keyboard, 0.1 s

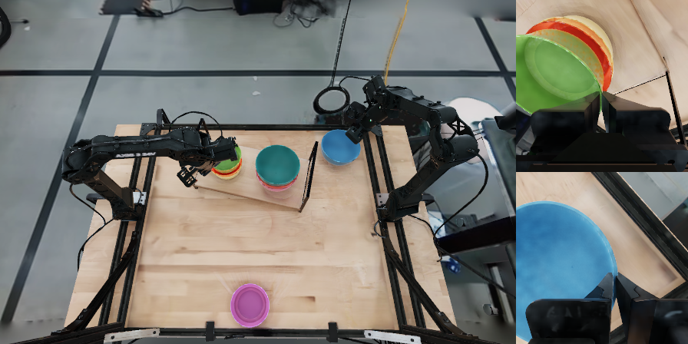R 357 859 552, -30 95 6, 65 16 75, 2. L -163 784 386, 1 94 34, -75 23 -62, 2. Camera 932, 0 91 42, 100 0 0

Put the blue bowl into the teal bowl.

R> f1 x2 L> f5 x2
